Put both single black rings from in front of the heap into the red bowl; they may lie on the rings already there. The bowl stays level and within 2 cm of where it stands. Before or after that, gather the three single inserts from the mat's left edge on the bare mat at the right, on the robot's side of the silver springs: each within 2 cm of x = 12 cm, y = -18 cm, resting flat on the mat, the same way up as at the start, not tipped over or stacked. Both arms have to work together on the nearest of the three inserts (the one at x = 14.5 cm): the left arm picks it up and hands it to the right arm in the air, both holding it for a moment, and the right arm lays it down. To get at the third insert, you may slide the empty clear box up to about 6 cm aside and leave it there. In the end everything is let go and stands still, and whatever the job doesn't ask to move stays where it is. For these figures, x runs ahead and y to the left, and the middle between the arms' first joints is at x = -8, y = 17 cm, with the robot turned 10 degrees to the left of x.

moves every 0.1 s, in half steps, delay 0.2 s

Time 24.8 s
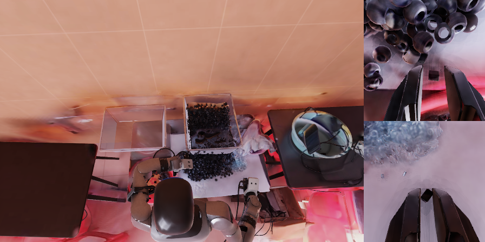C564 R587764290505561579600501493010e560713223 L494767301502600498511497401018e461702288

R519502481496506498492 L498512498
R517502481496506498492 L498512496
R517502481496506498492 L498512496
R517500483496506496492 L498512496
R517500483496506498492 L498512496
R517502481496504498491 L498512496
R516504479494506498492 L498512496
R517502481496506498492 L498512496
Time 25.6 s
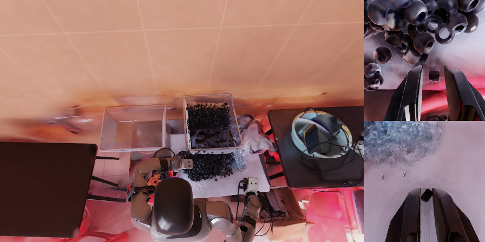C564 R588764290505561579600501493010e560713223 L494767301502600498511497401018e461702288

R517500483496506498492 L498512496
R517502481496504498492 L498512496
R517502481496504498492 L498512496
R519506481496506498492 L498506496
R519510481496506496492 L498500498
R518512479496506496492 L498496498
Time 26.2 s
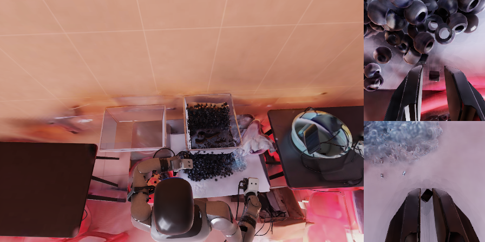C564 R588764290505561579600501493010e560713223 L494767301502600498511497401018e461702288

R516514477494504498492 L498492496
R516514479494504498492 L498492498
R516514479496504498492 L498494500
R516510479496504498491 L498496502
R514506479496506498492 L498496502
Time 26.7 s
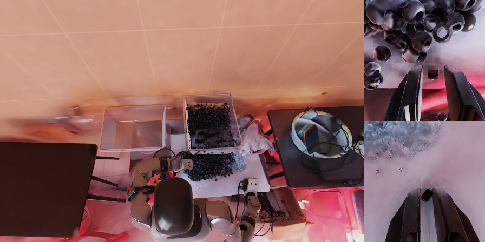C564 R588766290505561579600501493010e560714224 L494766301502600498510498401018e461702288

R514504479494506498514 L498496502
R514504479494504498511 L498496502
R514506479494504498508 L498496502
R514506479494504498500 L498496502
R516504479494504498500
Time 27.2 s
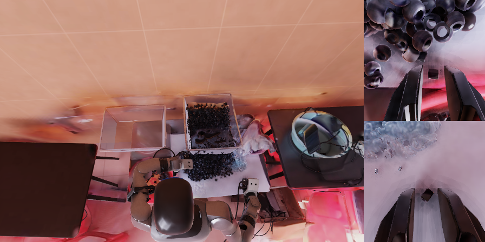C564 R588766290505561579600501493020e560714225 L494766301502600498511498401018e461702288

R514504479494504498500
R514490473494506498500
R516474467496506498500
R515460465496506498500
R516454469498506498500
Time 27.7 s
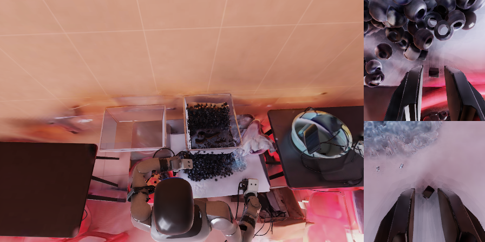C564 R588765288505562578600501494020e560713223 L494766301502600498511498401018e461701288

R514462473
R514472477
R517484481
R519492483496506498500
R519496483496506498500
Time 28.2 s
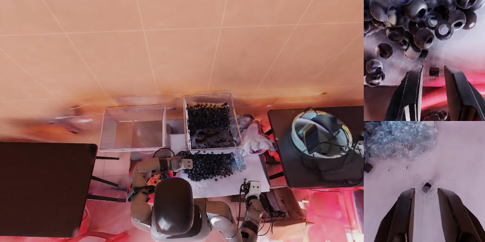C564 R587758286505562579600501493020e560709218 L494766301502600498511498401018e461701288

R517498481496506498500
R517498481496506498500
R517500481496506498500
R519500481496506498500
R519500481496506498500
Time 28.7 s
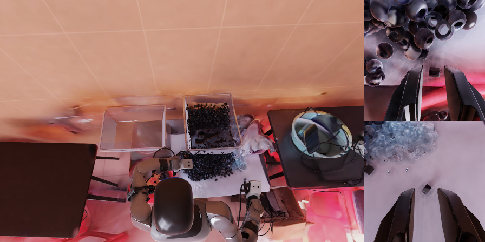C564 R587757286505561579600501494020e560709218 L494766301502600498511498401018e461701288

R519500481496506498500
R519500481496506498500
R519500481496506498500
R513498487
R513498487
R511500487
R511500487
R511500487
R511500487
R511500487
R511500487
R509498491
R506498496
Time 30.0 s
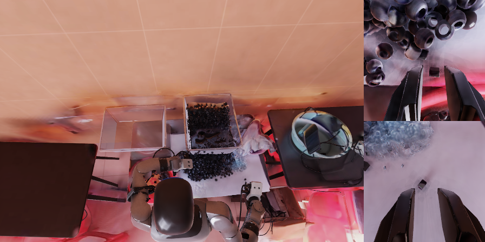C564 R589758284506562578600500492020e560708217 L494766301502600498511498401018e461701288

R504500498
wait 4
L500500500500500500492
L500500500500500500492
L500500500500500500489
L500500500500500500491
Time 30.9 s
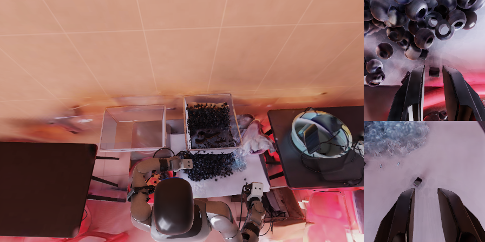C564 R590757284507563578600500491020e560708217 L494766301502600498511498401011e461701288

L500500500500500500493
L500500500500500500495
L500500500500500500495
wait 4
R486494507500498494500 L502482498501500490493
R475486512501498488500 L504462498503500482493
R452476526502494478500 L504450494498498468493
R438474531502492472500 L505450492493496458493
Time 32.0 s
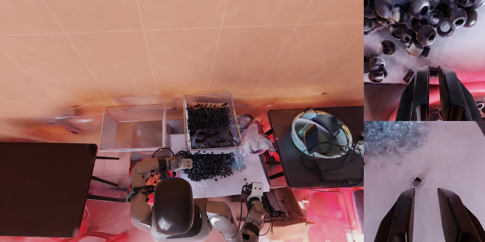C564 R589757284508563578600498491020e559708217 L493764302505600499512499401007e458701287

R425468538507488463500 L501452492486490443493
R415466538511486459500 L503456488481486433493
R412468537515484459500 L511456489481476429493
R416470534517484461500 L523452492481470431493
R418474530521482462500 L534450495481460435493
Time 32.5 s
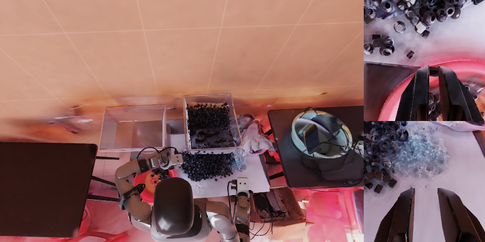C564 R576751290519556581597474496020e555708213 L490755301539592495521486403007e441698281

R418474530525480462500 L536448497482452441493
R416476528531476464500 L542450499480446447493
R414478526533474463500 L546450499480444451493e488546453
R409480521537470463506e477520510 L552454500479442457493e499552456
R407480519542466465506 L550456502481442461493
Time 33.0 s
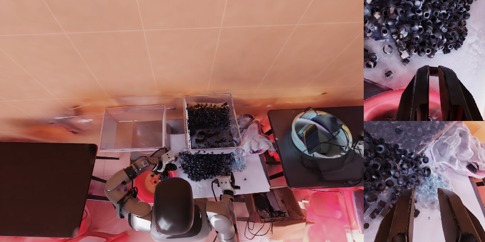C564 R560746296522534592583445500020e550711213 L497746299576564506544456421007e432704269

R409482515544462467540 L554458504481444465493
R411484511544460469540 L556464502480444467493
R416486502544458473531 L560466502480444469493
R420488498544458477513 L560472502478442472493
R429490495541460481500 L560476502478444474493e579574460
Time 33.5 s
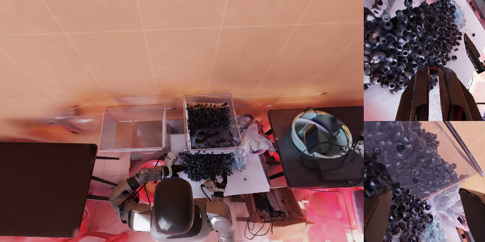C564 R545743299503499600564424497066e549716219 L509739300581548534559435452007e437717261

R435492493537462483500 L560482502480448475493e593570457
R439488490527468490500 L548488504487456483493
R439484490520474495500 L540492505489462487493
R441478492512482499500 L530500498491476491493
R444474496506488500500 L524502494493484492493
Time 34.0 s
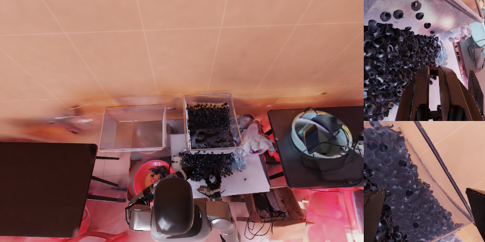C564 R536741299481476595555417491070e553719226 L521734302572540556558420483007e451729254

R452476500504494502500 L513502491496494496493
R460480499502496504500 L513502487
R470488500502494504500 L509502485
R476492498502494504500 L509502485
R480494499502494502500 L511500485
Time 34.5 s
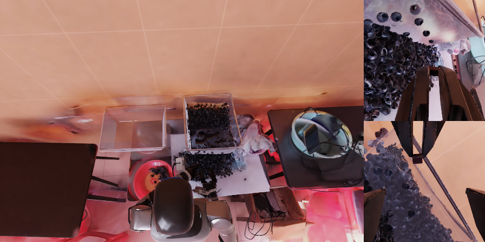C564 R529737298477474594554417490070e551719224 L524734303567540563557418491007e457731252

R480494499502494502500 L511500485
R480494499502494504500 L509500483
R482494499502494504500 L511498483
R482494499502494504500 L509498485
R482494499502494504500 L509498485
R482494499502496504500 L511498485
R480494499502494504500 L511498485
R484494499 L509498485
R486494499 L511498485
R486494499 L511498485
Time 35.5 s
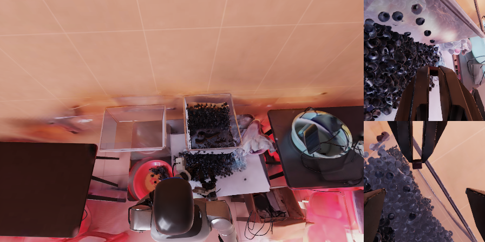C564 R529737298476474593554417491070e551719224 L524735303567540563557418491007e457731252

R486494499 L511498485
R486494499 L509498485
R486496499 L509498485
R486496499 L507498487
R488496499 L507498489
R488496499 L507498489
R488496499 L507498489
R488496499 L507498489
R488496499 L507498489
R490496499 L505498492
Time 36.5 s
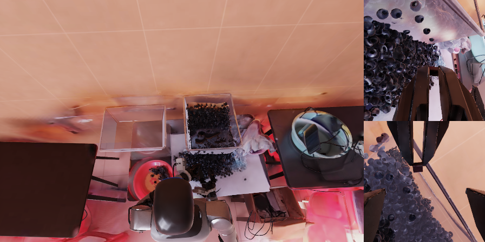C564 R528737298476474593555417491070e551719224 L524735302567540562557418491007e457731252

R492496501 L502498496
R496498500
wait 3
R492498505500500500492
R489496509500500500492
R487496513500502500484
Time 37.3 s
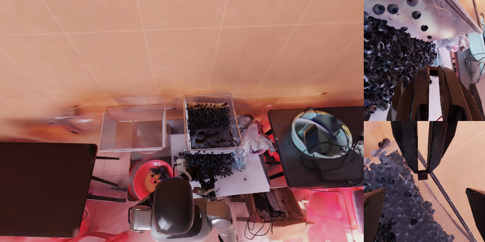C564 R527736298474473593556417491069e551719225 L525734302568540562556418491007e458731251

R489496513500502500484
R493498513500500500484
R497498510500500498484
R498498506500500500484
R502500504500502500484
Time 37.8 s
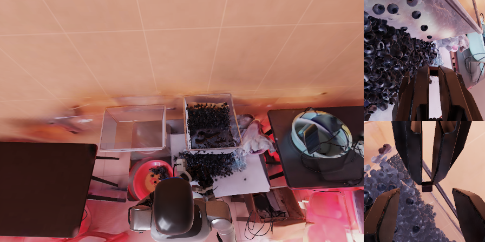C564 R524735301474472593556417491039e549720225 L525734302568540562556418491007e458731251

R502500502500502500489
R502500502500502500495
hold
hold
hold
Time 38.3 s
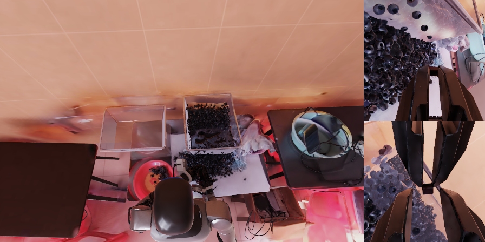C564 R524735301474473593555417491023e549721226 L525734302568540562556418491007e458731251

R502500502500502500492
R502500502500502500492
R500500500500500500487
R500500500500500500489
R500500500500500500492
R500500500500500500494
R500500500500500500495
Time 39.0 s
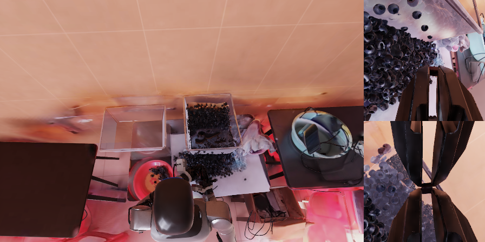C564 R524735301475472593555417490008e549721226 L525734302568540562556418491007e458731251

R500500500500500500495
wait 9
L502500500500500500517
L502500500500500500517
L502500500500500500512
hold
hold
hold
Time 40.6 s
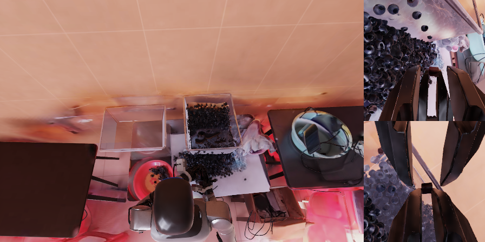C564 R524735301475472593555417490008e549721226 L525734302568540562556418491023e457731251

hold
R505506484 L489484509
R511510465 L477468518
R537516459485504513493 L442456528510498505500
R559518463472508524493 L412458533517494509500
R581514478464514535493 L383458539525490514500
